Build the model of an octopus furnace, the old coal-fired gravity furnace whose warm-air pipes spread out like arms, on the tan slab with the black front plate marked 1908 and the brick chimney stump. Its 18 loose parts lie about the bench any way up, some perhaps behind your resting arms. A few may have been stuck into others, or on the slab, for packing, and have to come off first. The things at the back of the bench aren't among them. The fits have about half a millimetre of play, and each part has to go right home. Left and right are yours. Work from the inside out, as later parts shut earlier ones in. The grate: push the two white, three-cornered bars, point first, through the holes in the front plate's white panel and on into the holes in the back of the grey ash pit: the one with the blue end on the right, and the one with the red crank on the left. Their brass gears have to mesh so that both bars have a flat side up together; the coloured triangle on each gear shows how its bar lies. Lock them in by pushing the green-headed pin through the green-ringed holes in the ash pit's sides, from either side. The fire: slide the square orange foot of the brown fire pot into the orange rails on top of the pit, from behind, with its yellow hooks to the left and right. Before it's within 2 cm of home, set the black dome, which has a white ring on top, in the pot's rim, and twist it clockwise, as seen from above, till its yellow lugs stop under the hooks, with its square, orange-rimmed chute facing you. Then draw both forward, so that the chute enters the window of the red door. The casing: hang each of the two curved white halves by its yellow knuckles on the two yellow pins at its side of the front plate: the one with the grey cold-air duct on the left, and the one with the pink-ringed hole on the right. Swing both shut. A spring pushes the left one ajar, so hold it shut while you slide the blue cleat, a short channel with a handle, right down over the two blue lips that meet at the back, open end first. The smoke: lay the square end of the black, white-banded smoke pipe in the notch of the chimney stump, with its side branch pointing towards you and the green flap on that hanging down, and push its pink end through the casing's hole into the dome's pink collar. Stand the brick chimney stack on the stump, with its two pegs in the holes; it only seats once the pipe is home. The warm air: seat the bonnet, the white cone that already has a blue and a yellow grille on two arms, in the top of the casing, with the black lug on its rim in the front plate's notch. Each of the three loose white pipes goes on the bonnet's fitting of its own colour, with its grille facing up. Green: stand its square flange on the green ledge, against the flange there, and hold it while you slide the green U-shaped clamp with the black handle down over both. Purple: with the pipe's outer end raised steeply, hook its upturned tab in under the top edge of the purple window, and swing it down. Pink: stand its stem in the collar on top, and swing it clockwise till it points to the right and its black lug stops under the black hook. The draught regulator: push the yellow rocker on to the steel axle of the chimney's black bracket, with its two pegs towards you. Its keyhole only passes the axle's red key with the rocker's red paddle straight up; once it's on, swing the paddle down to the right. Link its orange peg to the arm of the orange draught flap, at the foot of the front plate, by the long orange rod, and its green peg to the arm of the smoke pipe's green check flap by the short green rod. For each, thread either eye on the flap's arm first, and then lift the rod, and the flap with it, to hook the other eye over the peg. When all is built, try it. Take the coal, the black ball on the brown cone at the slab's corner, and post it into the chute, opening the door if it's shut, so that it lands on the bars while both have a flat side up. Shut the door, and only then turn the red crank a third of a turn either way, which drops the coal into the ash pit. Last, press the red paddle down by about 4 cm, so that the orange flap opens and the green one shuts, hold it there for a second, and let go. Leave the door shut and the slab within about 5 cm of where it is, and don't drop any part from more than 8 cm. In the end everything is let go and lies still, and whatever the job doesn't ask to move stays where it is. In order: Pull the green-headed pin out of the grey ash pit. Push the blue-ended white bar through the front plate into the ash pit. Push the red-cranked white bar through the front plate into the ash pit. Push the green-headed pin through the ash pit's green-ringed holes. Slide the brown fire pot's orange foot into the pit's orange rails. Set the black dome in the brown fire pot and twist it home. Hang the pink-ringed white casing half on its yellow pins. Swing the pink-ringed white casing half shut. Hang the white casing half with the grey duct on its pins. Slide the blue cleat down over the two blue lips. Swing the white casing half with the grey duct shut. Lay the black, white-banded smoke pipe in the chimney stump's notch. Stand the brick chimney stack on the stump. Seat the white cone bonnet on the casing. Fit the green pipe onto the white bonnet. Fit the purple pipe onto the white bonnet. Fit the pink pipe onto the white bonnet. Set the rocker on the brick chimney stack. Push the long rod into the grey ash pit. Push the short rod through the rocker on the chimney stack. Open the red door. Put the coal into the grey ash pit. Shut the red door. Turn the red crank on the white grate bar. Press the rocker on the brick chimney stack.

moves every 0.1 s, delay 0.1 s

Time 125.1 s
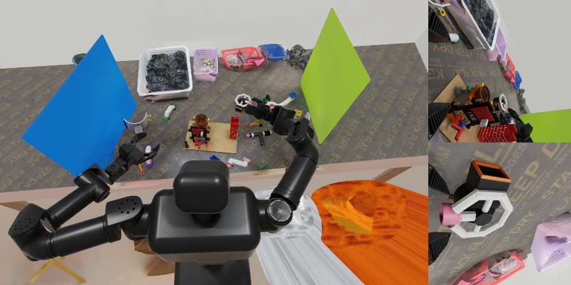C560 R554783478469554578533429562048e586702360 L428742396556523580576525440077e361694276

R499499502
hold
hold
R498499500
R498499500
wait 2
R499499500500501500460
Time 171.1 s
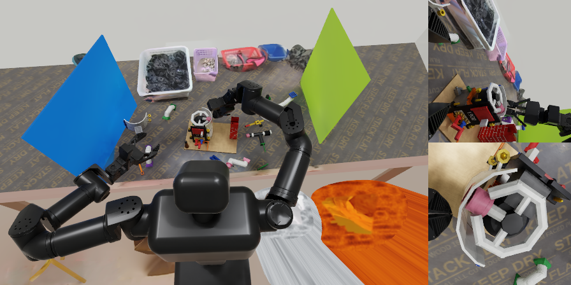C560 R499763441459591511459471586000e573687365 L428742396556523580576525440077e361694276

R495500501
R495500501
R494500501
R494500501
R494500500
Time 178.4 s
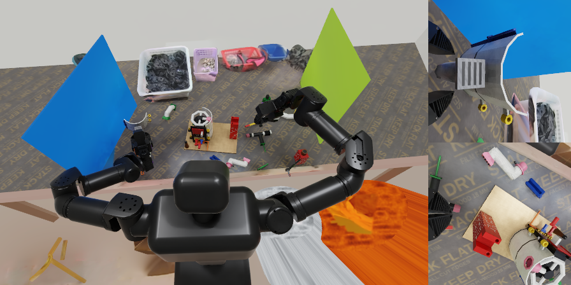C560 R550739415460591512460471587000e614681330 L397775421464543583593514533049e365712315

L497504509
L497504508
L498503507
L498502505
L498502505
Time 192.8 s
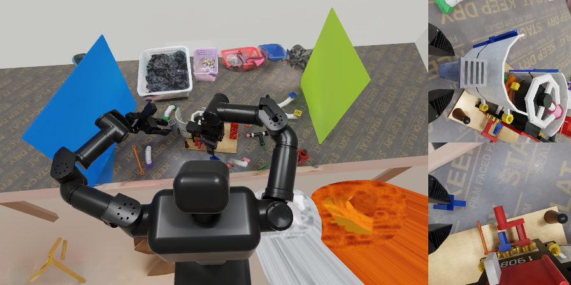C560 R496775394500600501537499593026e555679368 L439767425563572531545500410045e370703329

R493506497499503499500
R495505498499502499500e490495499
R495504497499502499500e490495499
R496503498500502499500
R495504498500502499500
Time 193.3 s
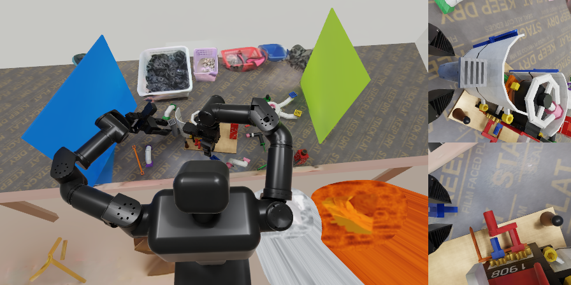C560 R493777393501600500542500591026e550678368 L439767425563572531545500410045e370703329

R495504497499502499500
R497503498
hold
hold
hold
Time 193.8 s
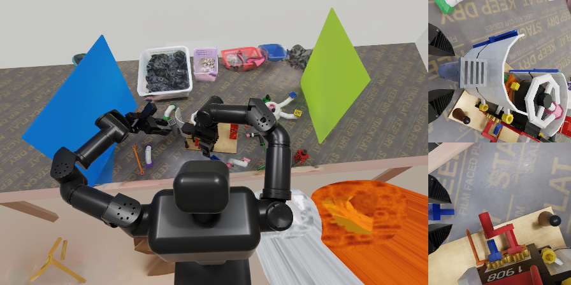C560 R492778392502600499543500590026e548679368 L439767425563572531545500410045e370703329

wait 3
R500510499
R500517498501499501500
R501519498
R501514498500499501500
R501511499
R501510499
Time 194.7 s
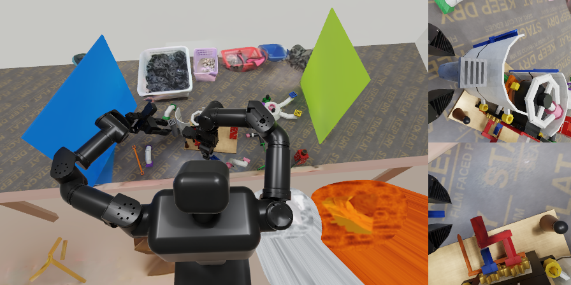C560 R491785392501600500542500591026e548683369 L439767425563572531545500410045e370703329

R501508499
R501507500e504510502
R501506501e504511501
R500506500
R500505501
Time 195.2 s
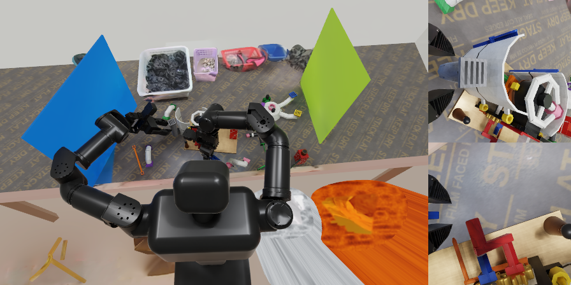C560 R491789391501600499542500591026e549687369 L439767425563572531545500410045e370703329

R500505501
R500503501
hold
hold
hold
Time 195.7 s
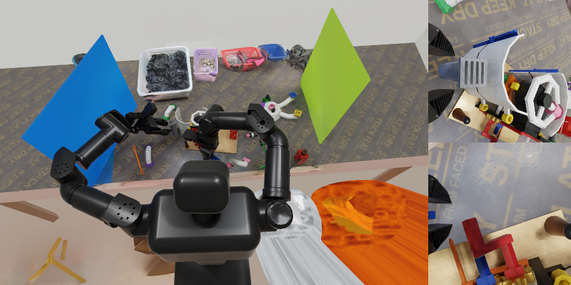C560 R491791391501600499542500591026e549688369 L439767425563572531545500410045e370703329

hold
R500499500500500500474
R500499500500500500474
R500500500500500500482
R500500500500500500491
R500499500500500500491
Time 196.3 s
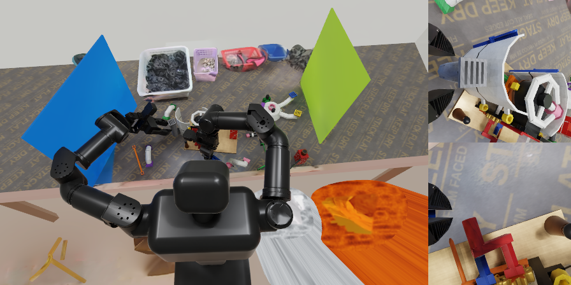C560 R491791391501600500542500591010e549687369 L439767425563572531545500410045e369703328

R500500500500500500491
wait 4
R500485500 L498496498504498497500
R500470500 L496492495509496495500
R499464502 L495494492509496495500
R499464502 L498494491509497495500
R500464501 L498493492509496494500
R500465501 L497494492508496494500
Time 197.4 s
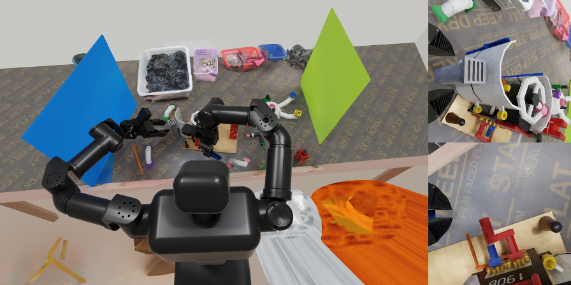C560 R491775391501600499542500591010e550679368 L437761423566558547552510415045e364703317

R500480501 L495490488508494493500
R500493501e498489497 L493486484507492490500
Re497492498 L493489484505490489500
L496493487503489489500
L501501490503488489500
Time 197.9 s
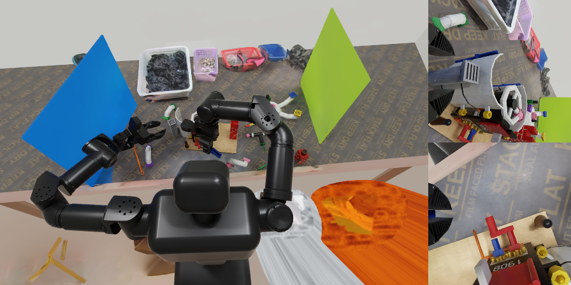C560 R491770391500600499543500591010e550673367 L433754419566542563565511425045e361703306

L503506494504487490500
L507516495502486492500
L509520498501485494500
L513522498500486495500
L514520499499488496500
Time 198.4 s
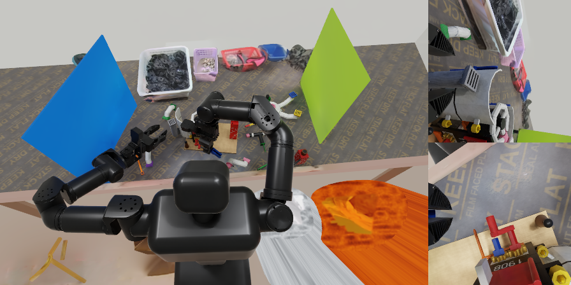C560 R491770391501600499542500591010e550673367 L434759419549528583585504448045e361706304

L512517499499491497500
L510513499500493498500
L508512499500494498500
L508510499499496498500
Re497495498 L506509499499497499500
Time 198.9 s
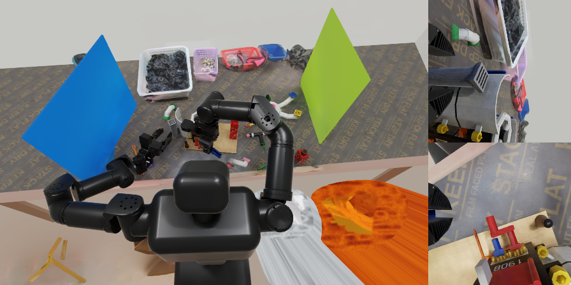C560 R491770391501600499542500591010e549673366 L438765419538527589592501460045e363711309

Re497495498 L505508500500496499500
L505508500500496499500
L505508500500497499500
L503507500500497499500
L502506499
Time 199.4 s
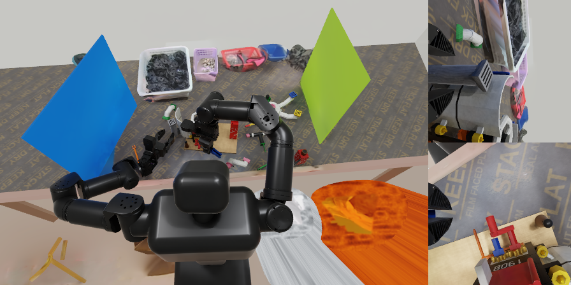C560 R491770391501600500542500591010e549672366 L439767419533525591594500466045e364713312

L501504499
L500502500
L501502500
hold
hold
hold
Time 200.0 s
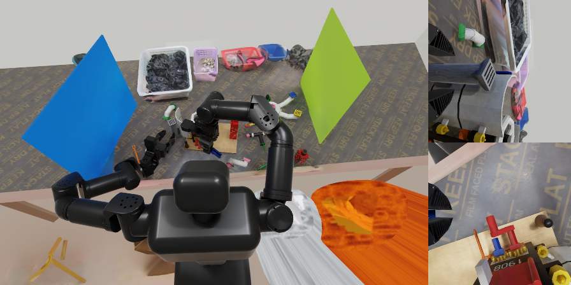C560 R491770391501600499542500591010e549672366 L440768419532526591594499467045e364714313

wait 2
L503503509
L506505515
L507504517500501500500
L504501513
L503500511
L503501510
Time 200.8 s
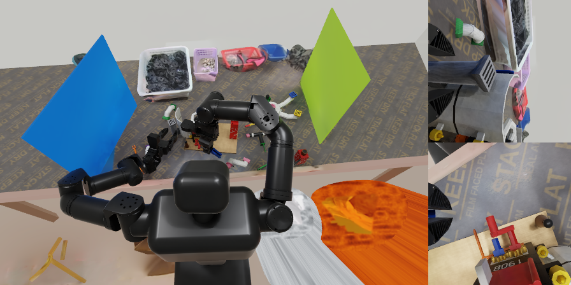C560 R491770391501600499542500591010e549672366 L442771425533526591594499467045e367717317

L503500509
L501499507
L502499507
L502500508
L503500508
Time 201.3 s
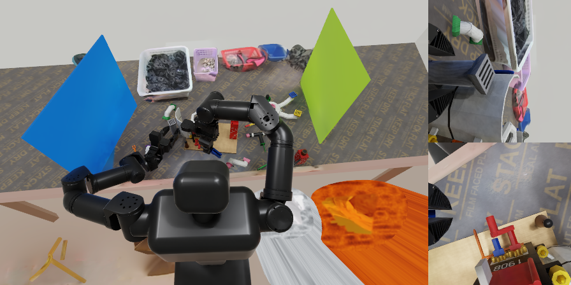C560 R491770391501600499542500591010e549672366 L444772428533526591594499467045e368718320

L501499506
L501498503
L500498501
L500498501
L500498501
L500498501
hold
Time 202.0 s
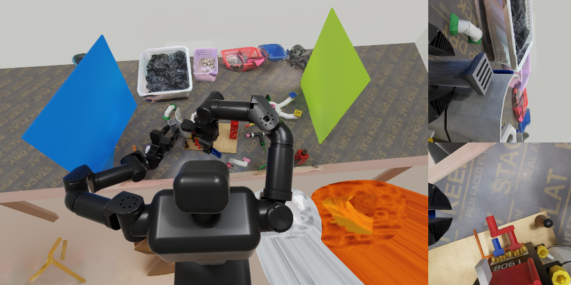C560 R491770391501600499542500591010e549672366 L444772430533526591594499466045e369719321

hold
L500499500500500500460
L500500500500500500460
L500500500500500500465
L500500500500500500466
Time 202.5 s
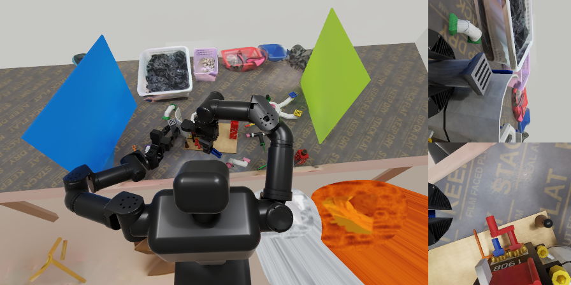C560 R491770391501600499542500591010e549672366 L444772430533526591594499466034e369719322

L500500500500500500466
L500500500500500500467
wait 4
L503500505500506500490
L506500510500513500490
L507500512500515500490
L507500512500515500490
L508500512500515500490
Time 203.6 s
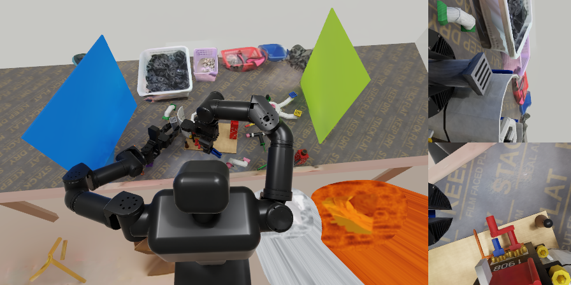C560 R491770391501600499542500591010e549672366 L447772434550526582585499448034e370718324

L509500511500515500490
L510500511500515500490
L510500510500516500490
L511500510500515500490
L511500509500515500490
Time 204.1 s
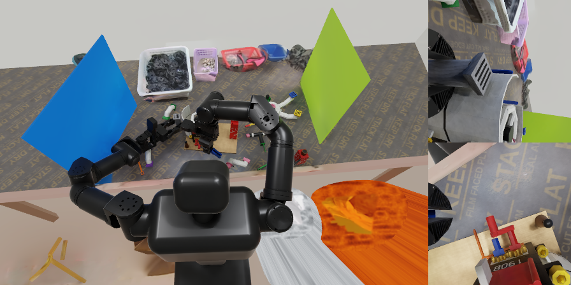C560 R491770391501600499542500591010e549672366 L452772438570526567569499428034e374718330

L512500508500515500490
L512500508500515500490
L513500507500515500490
L513500506500514500490
L509500504500509500490e515509512
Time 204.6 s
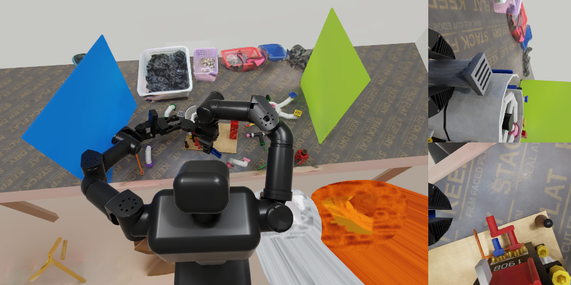C560 R491770391501600499542500591010e549672366 L457772442585526545547499412034e382721339

L507500503500507500490e514509510
L508500503500508499490
L506500503501505500490
L504500502501503500490
L504500501500504500490
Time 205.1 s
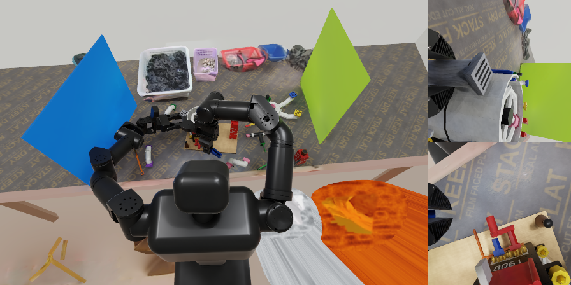C560 R491770391501600499542500591010e549672366 L461772443590526534536499407034e389724345

L504500502500504500490
L504500501500504500490
L504500501500504500490
L505500501500504500490
L504500501500503500490
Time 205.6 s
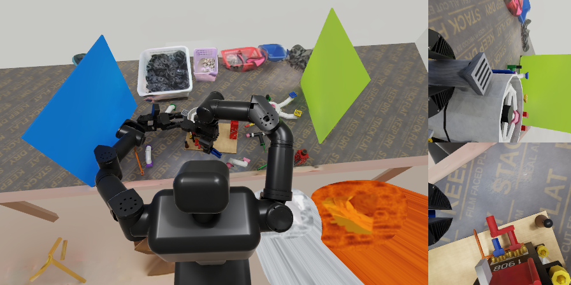C560 R491770391501600499542500591010e549672366 L462772443592526528529499404034e393725348

L504500501500503500490
L503500501
L503500501
L503500501
L503500501
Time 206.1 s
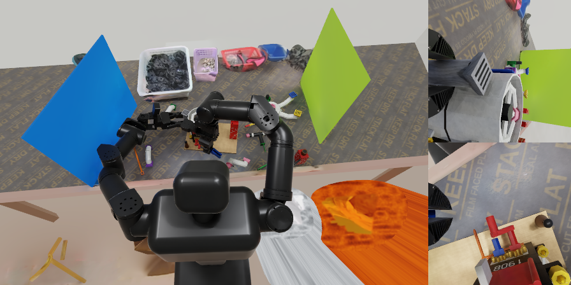C560 R491770391501600499542500591010e550671366 L463772443593527525526499403034e396725349

L503500500
L503500500
L502500501
L502500501
R498485505504506502491 L503500501
R497470510509512505491 L503500500
R498461514511515506491 L503500500
R500462513511515506491 L502500501
R499462513511514506491 L502500501
R500462512510514506491 L503500500
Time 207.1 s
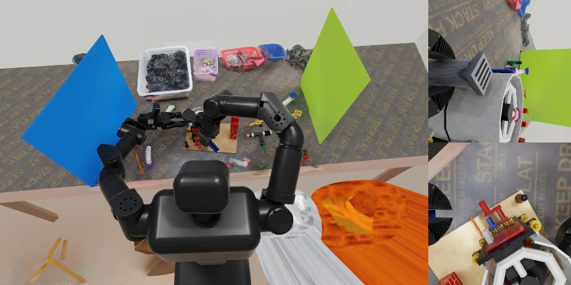C560 R489752397493598518564490576010e557659360 L463772443593527525526499403034e396725349

R499462511510514506491e520484487 L503500500
R499462512511514506491e519486487 L502500501
R496465512510514507491 L502500501
R496465514511514507491 L503500500
R497473522511514506491 L503500500
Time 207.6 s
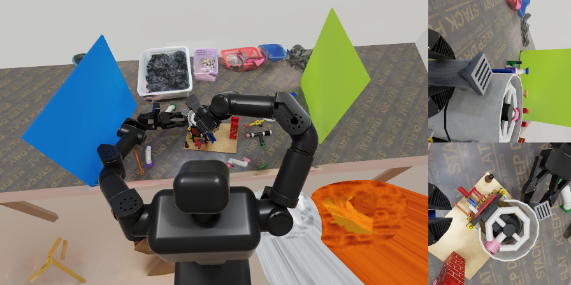C560 R488734404490591539583485554010e564652354 L463772443593527525526499403034e396725349

R497480528510514506491 L502500501
R497491532508513505491 L502500501
R497498534507511505491e498515511 L503500500
R498502532507509504491e499518513 L503500500
R497503531506509505491 L502500501
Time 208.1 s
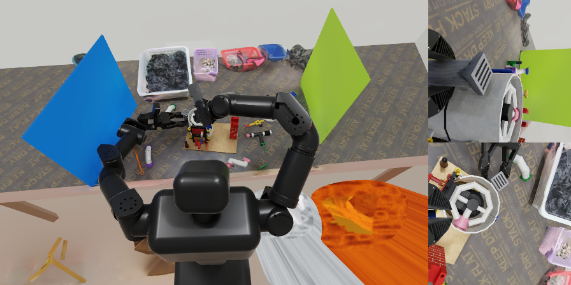C560 R487729419493583555593485535010e564652354 L463772443593527525526499403034e396725349

R496502534506510505491 L502500501
R497503534506510504491 L503500500
R499504534507510503491e491520513 L503500500
R498503536507510504491e491523514 L502500501
R496505533505510505491 L502500501
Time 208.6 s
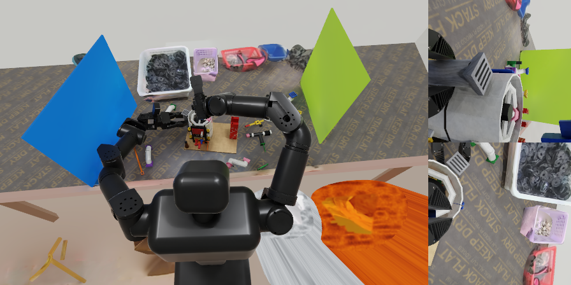C560 R486729437497575566598489516010e560660360 L463772443593527525526499403034e396725349

R497503534506510505491 L503500500
R498502536507510504491 L503500500
R499504534507510504491 L502500501
R498507529506509504491e485524510 L502500501
R499510524505508503491e488525509 L503500500
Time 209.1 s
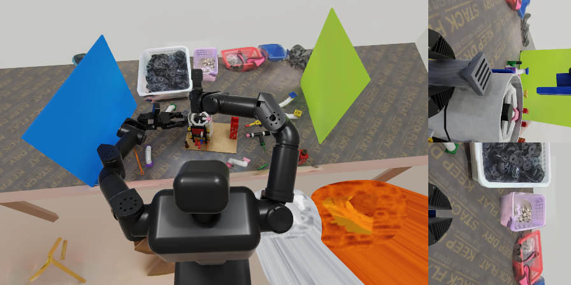C560 R484730454504566575600496499010e553668364 L463772443593527525526499403034e396725349

R498510519503507503491 L503500500
R498507516503505502491 L502500501
R500503511502504501491 L502500501
R501507503 L503500500
R501508499e505514504 L502500500
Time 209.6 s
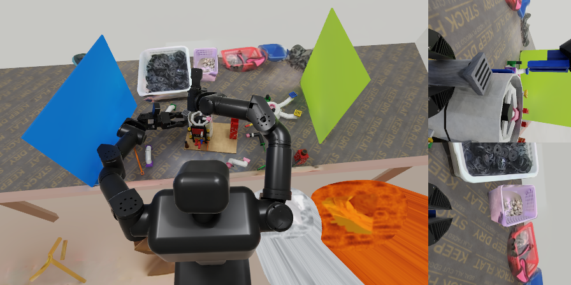C560 R484733462508562578599500489010e548676367 L463772443593527525526499403034e396725349

R502510498e507516504 L502500501
R501510497 L502500501
R500507498 L502500500
R501506498 L503500500
R501507498 L502500501
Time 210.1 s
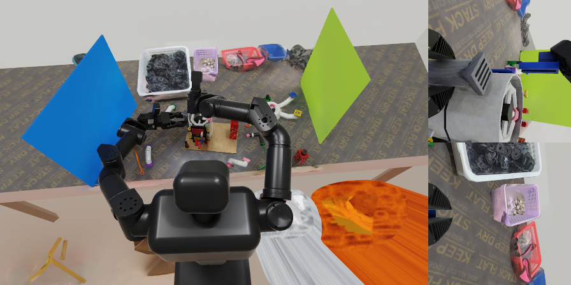C560 R484737461509562578599500489010e549680368 L463772443593527525526499403034e396725349

R502506499 L502500501
R502503500e505508502 L503500500
R502501500e505507501 L502500500
R502502500 L502500501
R502500501 L502500501
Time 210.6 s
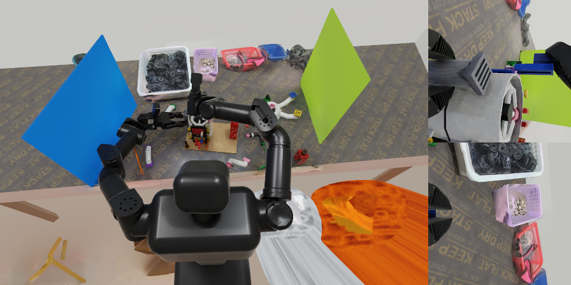C560 R483738460509562578599499489010e549682369 L463772443593527525526499403034e396725349

R502500501 L502500500
L502500500
L502500501
L502500501
L502500500
R500500499 L502500500
R500499498 L502500501
R499499496500499501491 L502500501
R499499496 L502500500
R499499497 L502500500
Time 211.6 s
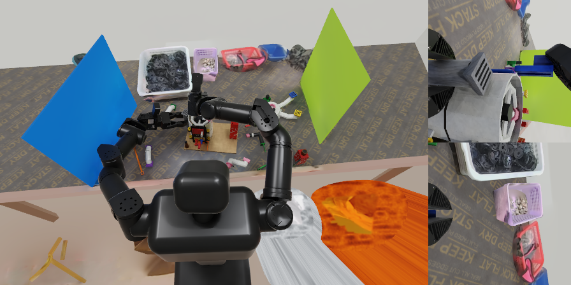C560 R484738459509563578599500489010e550682369 L463772443593527524526499403034e396725349

R498499497e503506501 L502500501
R499499497e503507501 L502500501
R498501495 L502500500
R498500496 L502500500
R499500498 L502500501
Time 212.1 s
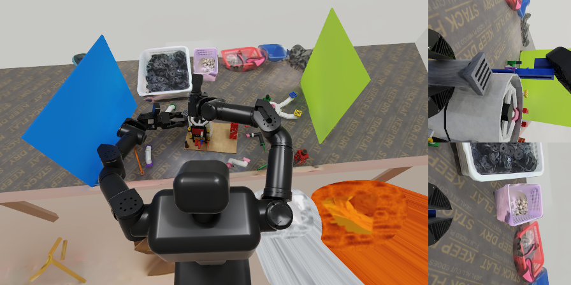C560 R484738458508562578599500489010e552684369 L463772443593527524526499403034e396725349

R500500500 L502500501
L502500500
L502500500
L502500501
R499501500 L502500501
R498502500 L502500500
R498503500 L502500500
R497504500 L502500501
R498504500 L502500501
R499504500 L503500500
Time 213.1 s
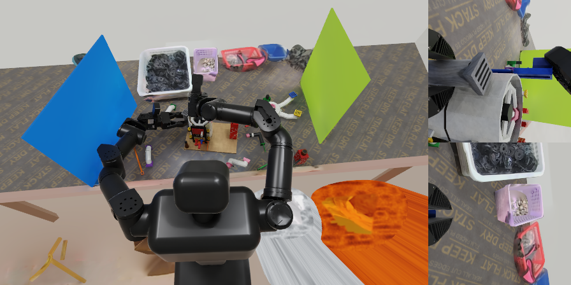C560 R484739458508562578599501489010e552684369 L463772443593527524526499403034e396725349

R499504500 L502500500
R499504500 L502500501
R499505499e499508501 L502500501
R499505499e500509501 L502500500
R499506499 L502500500
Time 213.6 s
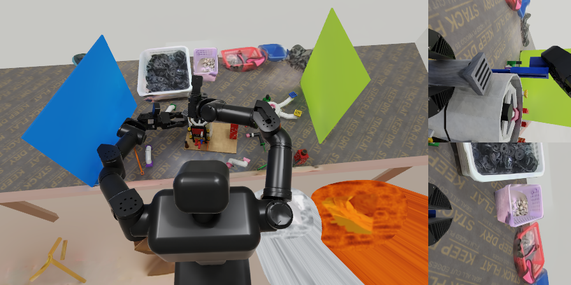C560 R483740459508562578599500489010e552686369 L463772443593527525526499403034e396725349

R500508499 L502500501
R500507498 L502500501
R499507498 L502500500
R499508499 L502500500
R499508499 L502500501
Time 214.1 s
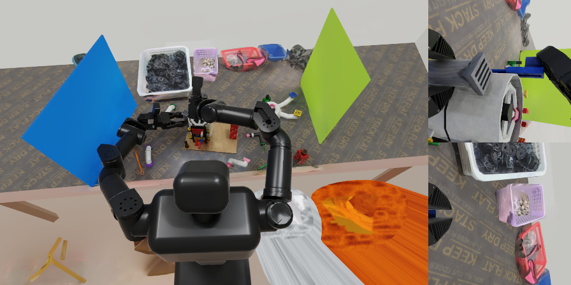C560 R484742459508562578599501489010e552688369 L463772443593527525526499403034e396725349

R499508498 L502500501
R500508498 L502500500
R500507498 L502500500
R499508499 L502500501
R499509499e499510501 L502500501
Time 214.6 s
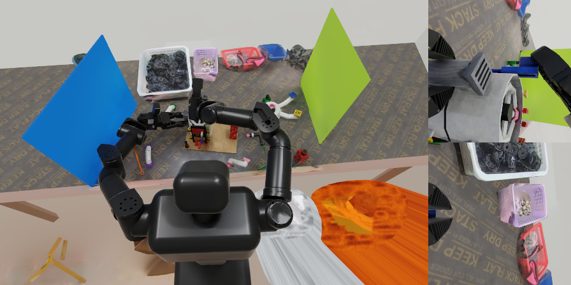C560 R483744459508562578599501489010e552689370 L463772443593527524526499403034e396725349

R500508498e499510501 L502500500
R500507498 L502500500
R500508498 L502500501
R499508498 L502500501
R499508498 L502500500
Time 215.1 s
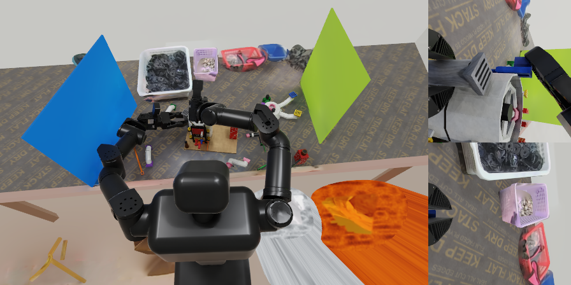C560 R483747459508562578599501489010e552692370 L463772443593527524526499403034e396725349

R500509498 L502500500
R500508498 L502500501
R499509498 L502500501
R499510498 L502500500
R500509498 L502500500
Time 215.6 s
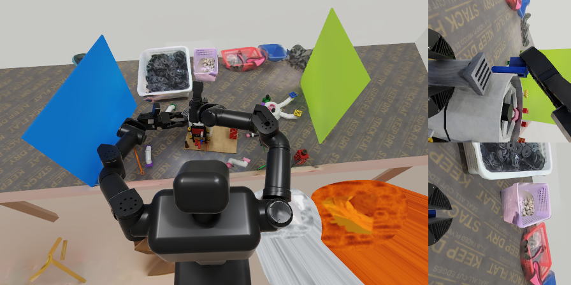C560 R483749459508562578599501489010e552694370 L463772443593527524526499403034e396725349

R500508498 L502500501
R499509498e499511500 L502500501
R500509498e499511500 L502500500
R500510498 L502500500
R499509498 L502500501
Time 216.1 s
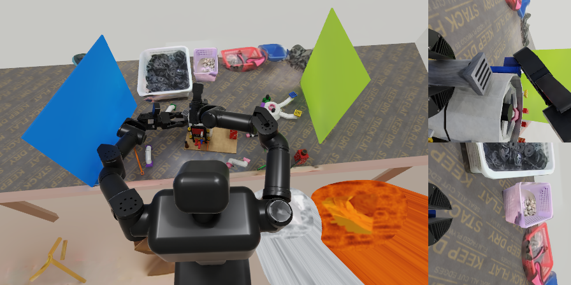C560 R483752459508562578599501489010e552696370 L463772443593527524526499403034e396725349

R500508498 L502500501
R500506498 L502500500
R500505498 L502500500
R500505498 L502500501
R500504498 L502500501
R500504498 L502500500
R500504498 L502500500
R500504498 L502500501
R500503498 L502500501
R500503498 L502500500
R500503499 L502500500
R500503499499500499514 L502500501
R500503498499500499512 L502500501
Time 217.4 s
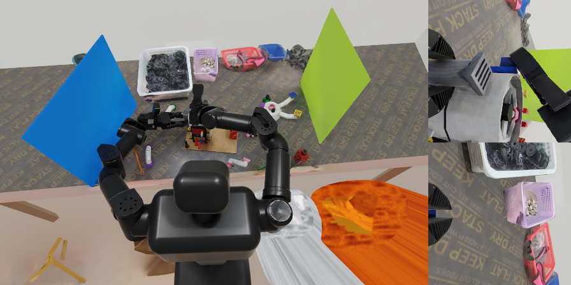C560 R483754459508562578599501489011e551697370 L463772443593527525526499403034e396725349

R499502498500500500510 L502500500
R499500500 L502500500
L502500501
L502500501
L502500500
L502500500
L502500501
L502500501
L502500500
L502500500
L502500501
L502500501
L502500500
R499496495 L502500500
R499492489 L502500501
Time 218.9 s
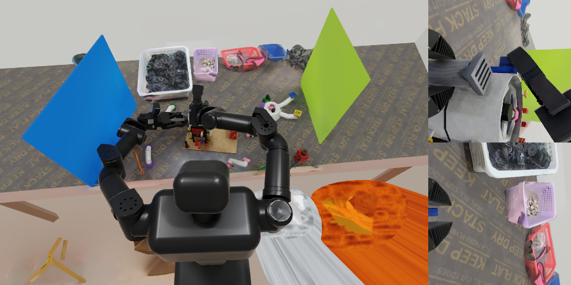C560 R483754458508562578599500489020e552697370 L463772443593527525526499403034e396725349

R498489486 L502500501
R497489486 L502500500
R497489486 L502500500
R497489486 L502500501
R498492493 L502500501
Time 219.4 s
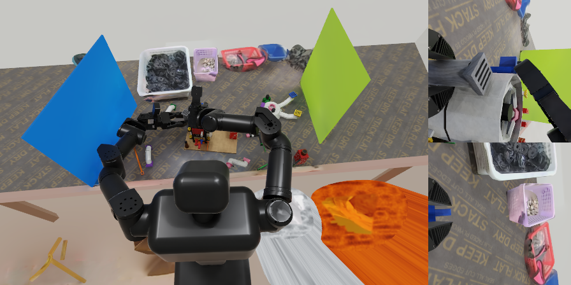C560 R483750452508562578599500489020e554696370 L463772443593527525526499403034e396725349

R498496498 L502500500
R500497501 L502500500
R500497501 L502500501
R500497501 L502500501
R500498501 L502500500
R500498501 L502500500
L502500501
L502500501
L502500500500500499516
